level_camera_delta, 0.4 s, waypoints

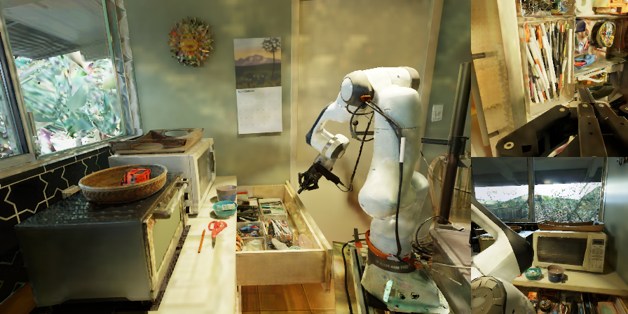R 315 455 1118, -61 79 2, -79 -61 3, 0. Camera 740, -1 22 97, 100 4 0

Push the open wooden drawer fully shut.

R570525568501498513501
